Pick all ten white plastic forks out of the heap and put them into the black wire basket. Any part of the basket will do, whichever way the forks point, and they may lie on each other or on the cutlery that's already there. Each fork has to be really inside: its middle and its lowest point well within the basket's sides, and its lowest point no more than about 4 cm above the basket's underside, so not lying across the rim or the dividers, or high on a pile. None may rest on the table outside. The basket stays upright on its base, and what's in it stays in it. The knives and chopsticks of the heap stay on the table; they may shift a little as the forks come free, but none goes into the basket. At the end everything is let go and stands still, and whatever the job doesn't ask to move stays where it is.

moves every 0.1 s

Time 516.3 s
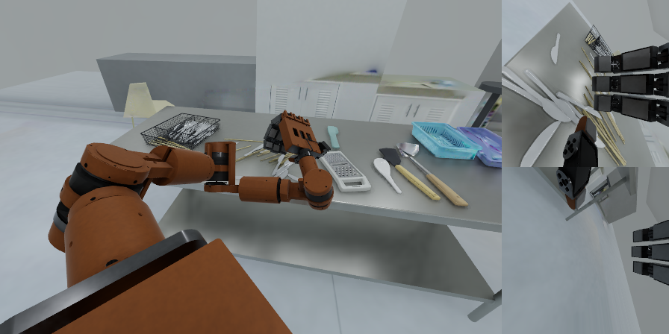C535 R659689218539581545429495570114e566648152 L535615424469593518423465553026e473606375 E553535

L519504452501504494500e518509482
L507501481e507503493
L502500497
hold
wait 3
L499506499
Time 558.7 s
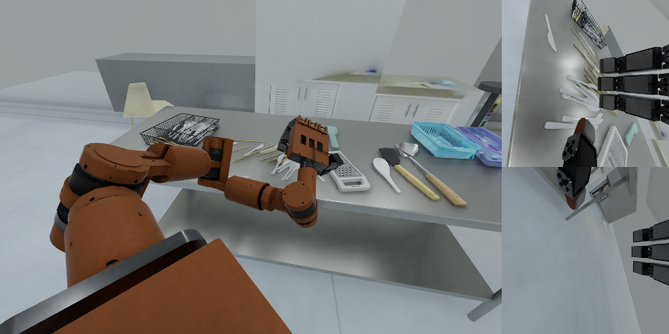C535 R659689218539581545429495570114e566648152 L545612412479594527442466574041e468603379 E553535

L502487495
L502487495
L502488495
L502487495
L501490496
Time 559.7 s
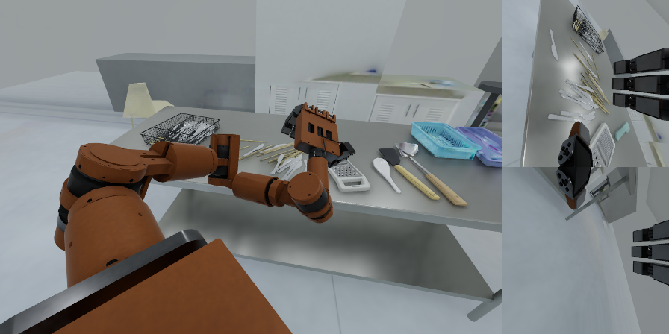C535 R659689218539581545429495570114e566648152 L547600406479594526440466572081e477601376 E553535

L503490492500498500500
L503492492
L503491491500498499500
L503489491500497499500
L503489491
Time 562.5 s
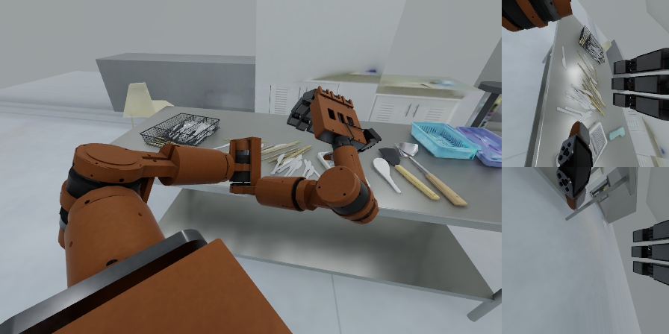C535 R659689218539581545429495570114e566648152 L551586393476594523432467565081e493598364 E553535

done
